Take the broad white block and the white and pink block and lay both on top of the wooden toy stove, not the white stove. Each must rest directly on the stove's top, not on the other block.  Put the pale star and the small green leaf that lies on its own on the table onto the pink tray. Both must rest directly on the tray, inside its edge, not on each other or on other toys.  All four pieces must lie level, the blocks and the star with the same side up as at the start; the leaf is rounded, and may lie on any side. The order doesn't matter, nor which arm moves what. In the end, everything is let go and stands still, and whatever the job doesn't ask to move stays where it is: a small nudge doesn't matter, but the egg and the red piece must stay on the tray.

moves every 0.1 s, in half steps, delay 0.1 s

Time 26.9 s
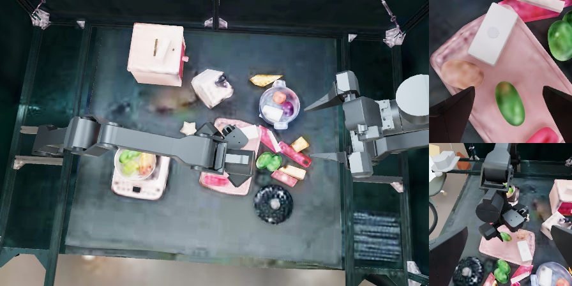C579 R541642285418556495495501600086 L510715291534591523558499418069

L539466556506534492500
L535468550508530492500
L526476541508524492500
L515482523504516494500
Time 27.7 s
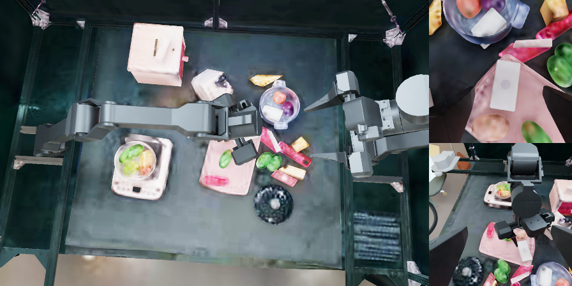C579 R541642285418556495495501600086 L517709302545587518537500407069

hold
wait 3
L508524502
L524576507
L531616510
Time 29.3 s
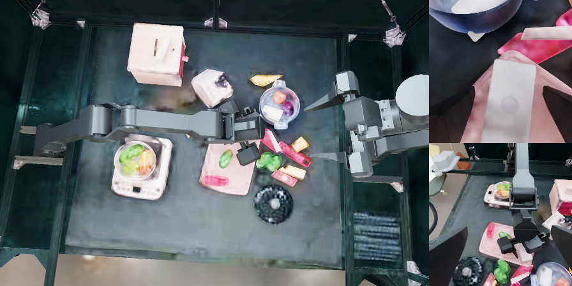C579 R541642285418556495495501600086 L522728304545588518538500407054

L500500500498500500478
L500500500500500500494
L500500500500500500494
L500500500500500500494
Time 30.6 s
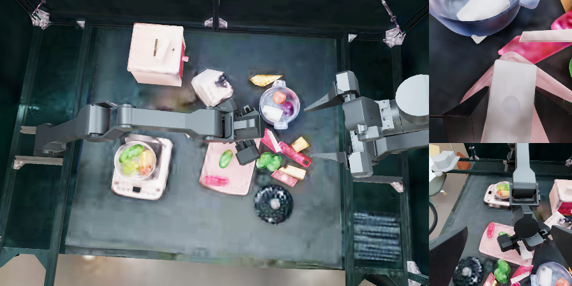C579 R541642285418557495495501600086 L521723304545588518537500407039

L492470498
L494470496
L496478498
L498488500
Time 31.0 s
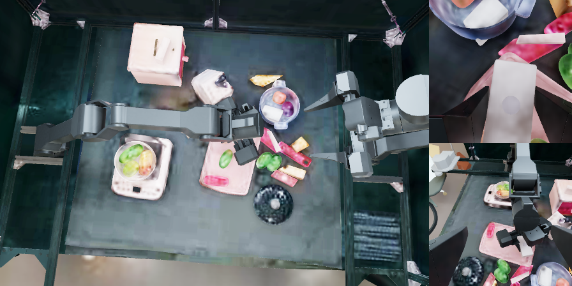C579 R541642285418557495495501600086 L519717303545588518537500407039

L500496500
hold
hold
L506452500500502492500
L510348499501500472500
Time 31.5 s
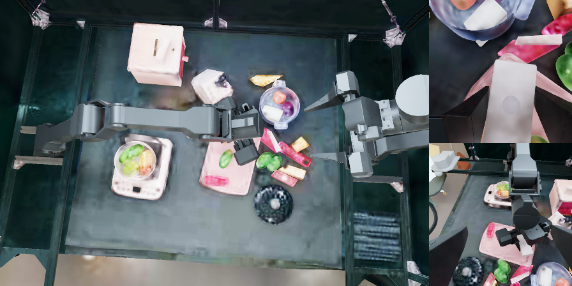C579 R541642285418557495495501600086 L520715303545587518537500407039

L502264498502500454500
L492288500502500458500
L492400500501500480500
L498484500
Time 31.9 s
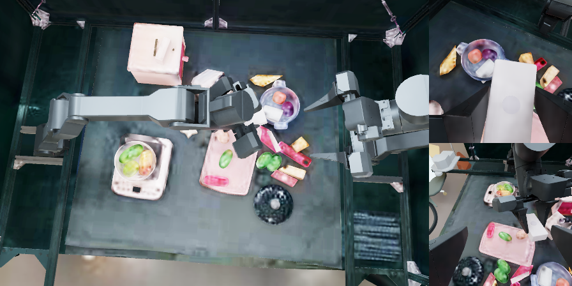C579 R541642285418557495495501600086 L520677303566573519536491407039

L500508500
hold
hold
hold
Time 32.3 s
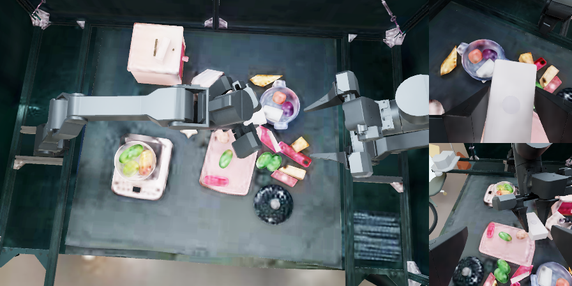C579 R541642285418557495495501600086 L520679303565574519536492407039

L489502523500494502500
L460508584496474506500
L414518659493450512500
L363528714491428519500
L314532726489414521500
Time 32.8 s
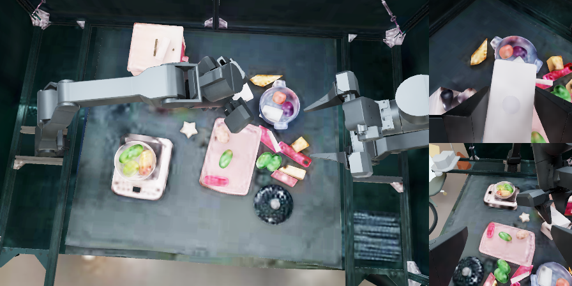C579 R541642285418557495495501600086 L504682330552579533562492422039

L279534708487410519500
L263536667487412517500
L276536620491420515500
L318530574493436512500
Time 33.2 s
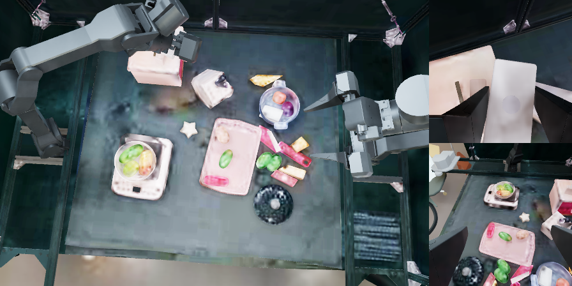C579 R541642285418557495495501600086 L459688365516586548596497473039

L384518536494460508500
L452506511498484502500
L490502501
hold
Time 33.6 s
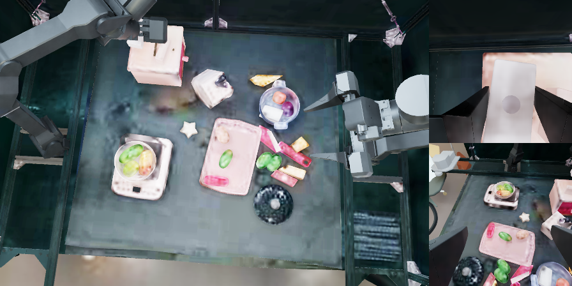C579 R541642285418557495495501600086 L444690370505588548600500490039

hold
hold
L502516506
L505550516
L503578520
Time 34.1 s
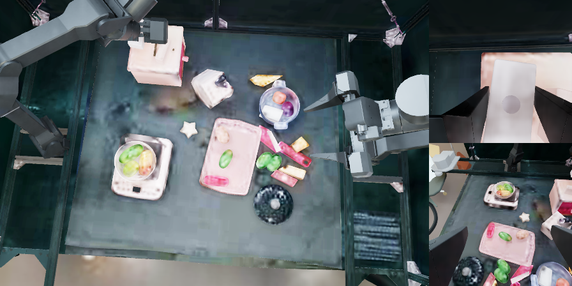C579 R541642285418557495495501600086 L445693371505587549600499491039

L501572516
L498536508
L500508502
hold
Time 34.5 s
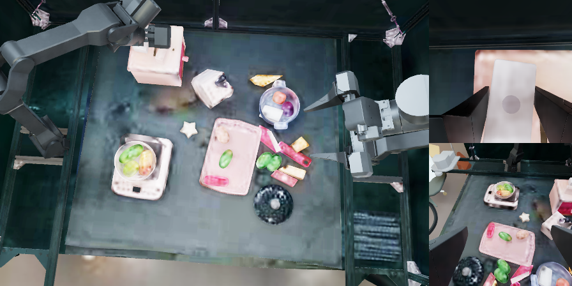C579 R541642285418557495495501600086 L445702373505587548600500491039

hold
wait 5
L500500500500500500520
L500500500500500500520
L500500498498500500512
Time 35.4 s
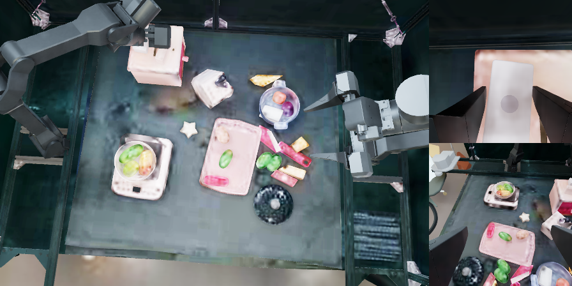C579 R541642285418557495495501600086 L445702373505587548600500491061

hold
hold
hold
hold
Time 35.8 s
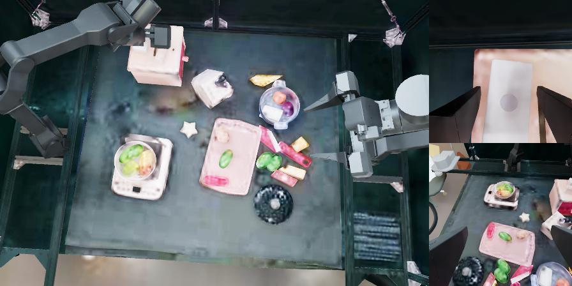C579 R541642285418557495495501600086 L445702373505588548600500490056

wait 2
L500488498
L500476494
L500472492
L500470492
L500472492
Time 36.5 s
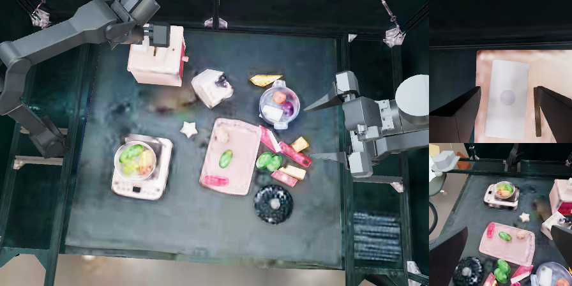C579 R541642285418557495495501600086 L445698372505588547599500490056

L498480496
L500492500
hold
hold
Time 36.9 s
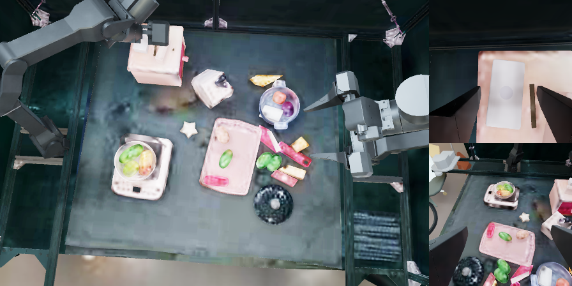C579 R541642285418557495495501600086 L445695371505588548599500490056

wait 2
L515494487502508500500
L553472449508528492500
L593446401513552483500
L605432368515564477500
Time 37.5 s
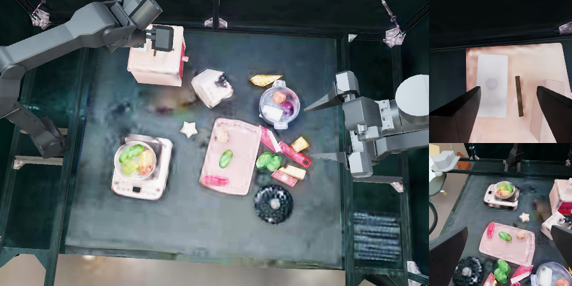C579 R541642285418557495495501600086 L454690362518585550596496473056

L587436369513560477500
L553458407509540483500
L520482461504516494500
L504496492
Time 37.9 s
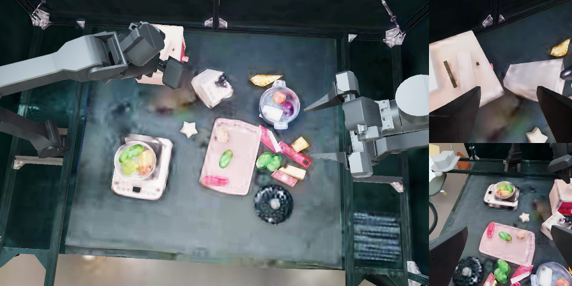C579 R541642285418557495495501600086 L467681343542578546583488445056

hold
hold
hold
L513526481498508504500
L539586434495528516500
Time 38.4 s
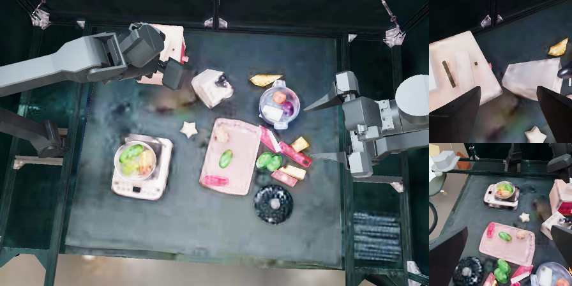C579 R541642285418557495495501600086 L467682342542579546582488445056

L555654375490552529500
L544690339488564537500
L514678343490560535500
L496618392493540524500
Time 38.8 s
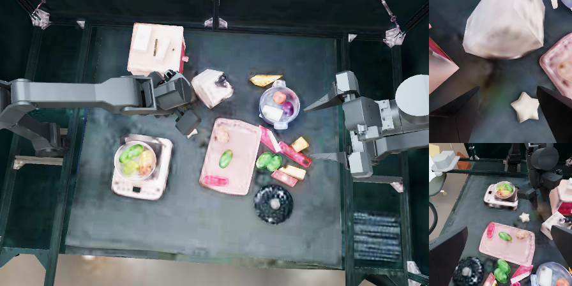C579 R541642285418557495495501600086 L475715314536590524557499418056

L494550454497518510500
L500508492
hold
hold
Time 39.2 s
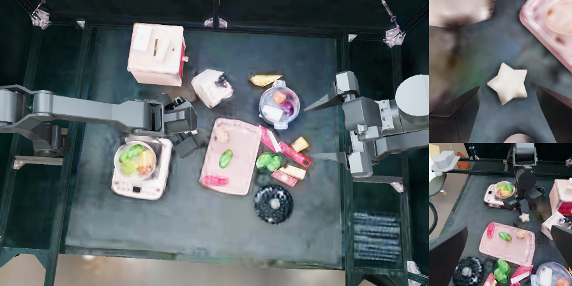C579 R541642285418557495495501600086 L474722308533592520551500414056

hold
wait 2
L500506502500500500518
L502512502500500500518
L502516502500500500508
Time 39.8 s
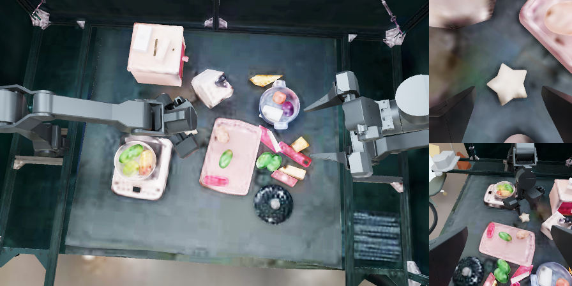C579 R541642285418557495495501600086 L475722308534592520550500414077

L502518502
L502514502
L502512502
L502512500
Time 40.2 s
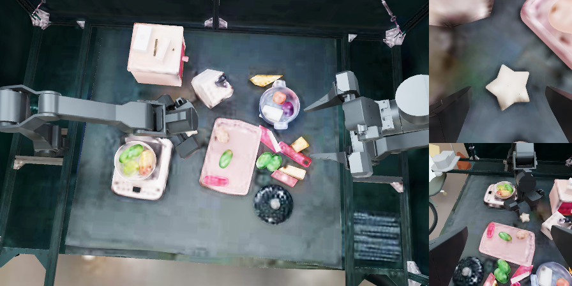C579 R541642285418557495495501600086 L475725309534592520550500414074

L500512500
L500510500
L502510502
L502512502
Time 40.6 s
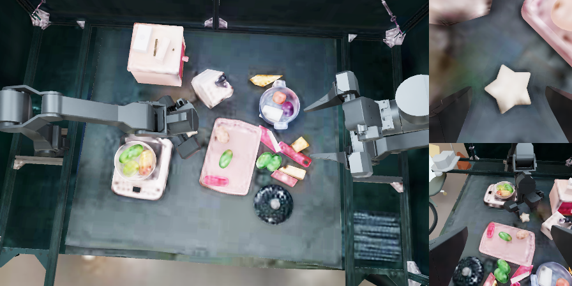C579 R541642285418557495495501600086 L476727309534592520550500414074

L502510502
L500512500
L500510500
L500510500
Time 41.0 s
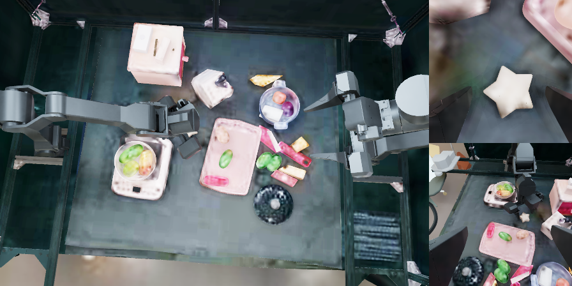C579 R541642285418557495495501600086 L476728309534592520550500414074

L500510502
L500510502
L500506500
L500504498
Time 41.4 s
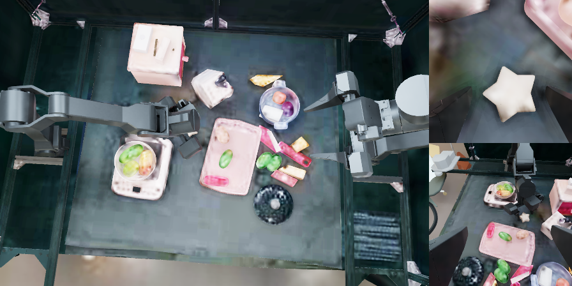C579 R541642285418557495495501600086 L476730309534592520551500414074

hold
hold
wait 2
L500500502500500500470
L500500502500500500470
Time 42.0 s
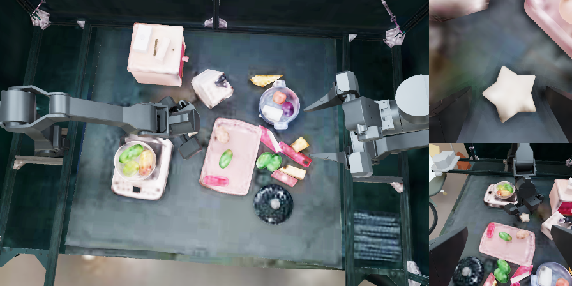C579 R541642285418557495495501600086 L476730309534592520550500414061

L500500500500500500483
hold
hold
hold
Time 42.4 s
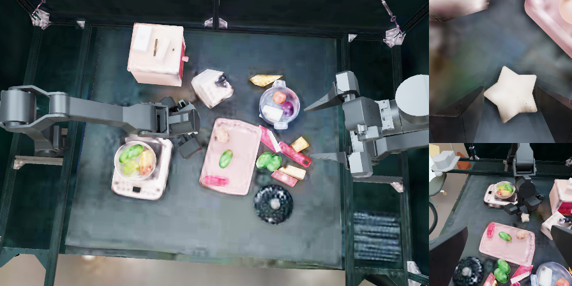C579 R541642285418557495495501600086 L476730309534592520550500414049

L500500500500500500506
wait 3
L498488500
L494478498
L496470496
L496468496
L496476498
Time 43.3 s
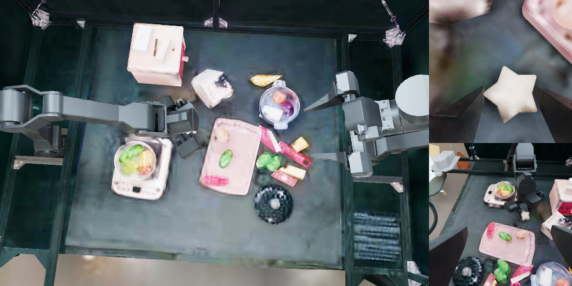C579 R541642285418557495495501600086 L475725309534592519550500413049

L496478498
L496476496
L496470496
L494470496
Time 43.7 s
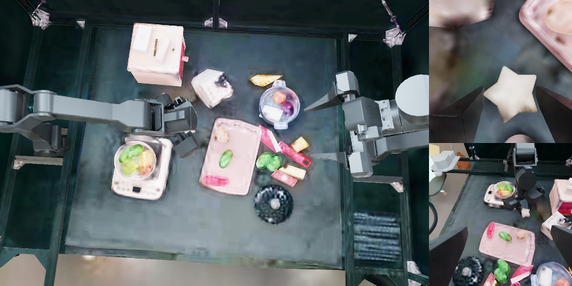C579 R541642285418557495495501600086 L474721308534592519550500413049

L496476498
L498488500
hold
hold
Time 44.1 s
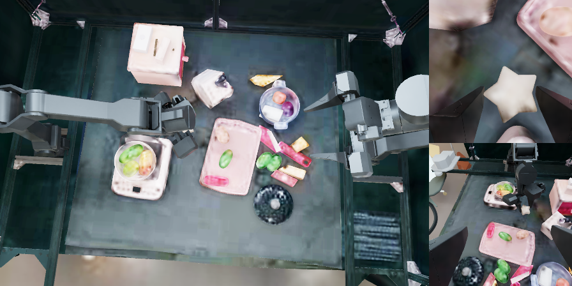C579 R541642285418557495495501600086 L474718308534592519550500413049

hold
L506498500
L518494497
L536490494500504500500
L552488491500508500500
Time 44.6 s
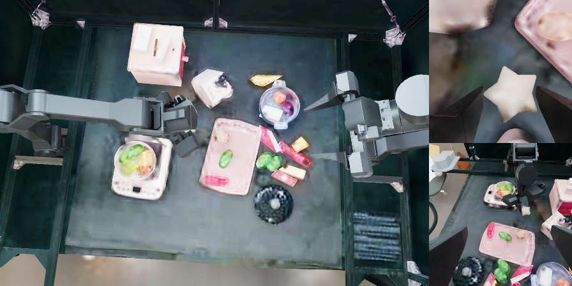C579 R541642285418557495495501600086 L476717308534592519550500413049

L566484491500508500500
L573486486500510500500
L579486486500512500500
L579490484500514500500
